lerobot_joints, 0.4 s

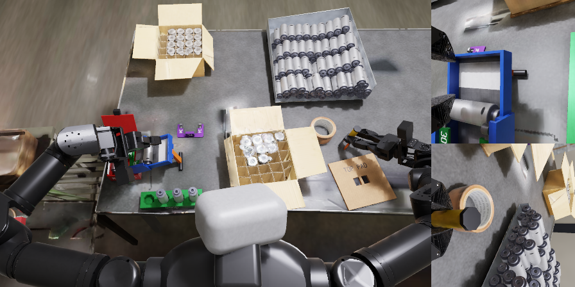R joints 96 -116 -45 -49 -98 -30 56, 547 -477 91, 62 62 -49, 71 -71 0, 22. L joints 93 100 91 -106 -37 -41 -35, 475 268 157, 41 -37 -84, -5 90 -42, 43. Camera -38 29 1153, 46 2 -89, 1 -100 -1
{"right_j1.pos": 96.0, "right_j2.pos": -115.6, "right_j3.pos": -44.9, "right_j4.pos": -49.0, "right_j5.pos": -98.1, "right_j6.pos": -29.9, "right_j7.pos": 56.2, "right_grip.pos": 24, "left_j1.pos": 92.6, "left_j2.pos": 100.5, "left_j3.pos": 90.8, "left_j4.pos": -106.3, "left_j5.pos": -36.9, "left_j6.pos": -41.0, "left_j7.pos": -35.2, "left_grip.pos": 46}

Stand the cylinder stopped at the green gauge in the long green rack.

{"right_j1.pos": 96.4, "right_j2.pos": -115.9, "right_j3.pos": -44.9, "right_j4.pos": -48.7, "right_j5.pos": -98.2, "right_j6.pos": -29.9, "right_j7.pos": 56.4, "right_grip.pos": 0, "left_j1.pos": 92.0, "left_j2.pos": 97.0, "left_j3.pos": 90.5, "left_j4.pos": -106.7, "left_j5.pos": -39.7, "left_j6.pos": -45.1, "left_j7.pos": -35.7, "left_grip.pos": 49}
